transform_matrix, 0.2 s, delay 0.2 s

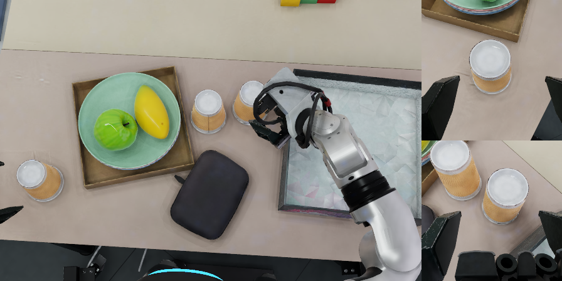R 393 -104 106, 48 52 -70, 74 -67 0, 73. L 228 323 109, 40 -60 -69, -84 -54 -2, 79. Camera 76 -23 911, 30 2 -95, 6 -100 0
right matrix: 0.470 0.742 0.478 0.393 0.525 -0.671 0.524 -0.104 0.710 0.005 -0.705 0.106; gripper: 0.073
left matrix: 0.359 -0.843 0.400 0.228 -0.591 -0.537 -0.602 0.323 0.722 -0.021 -0.691 0.109; gripper: 0.079

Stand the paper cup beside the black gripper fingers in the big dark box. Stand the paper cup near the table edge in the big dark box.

right matrix: 0.488 0.718 0.496 0.402 0.502 -0.696 0.513 -0.106 0.714 -0.001 -0.701 0.102
left matrix: 0.402 -0.815 0.418 0.234 -0.554 -0.580 -0.598 0.330 0.729 0.009 -0.684 0.100; gripper: 0.080
